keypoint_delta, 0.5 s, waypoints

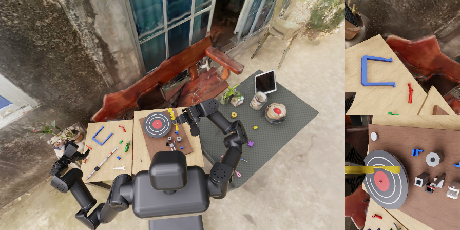R -2 1046 536, -44 85 27, -80 -24 -56, 12. L -616 1087 387, 7 63 77, 81 41 -41, 94. Camera 1300, -2 87 49, 100 2 0

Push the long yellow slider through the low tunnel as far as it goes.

R500500500490497493509503507 L601494620417503534533399529
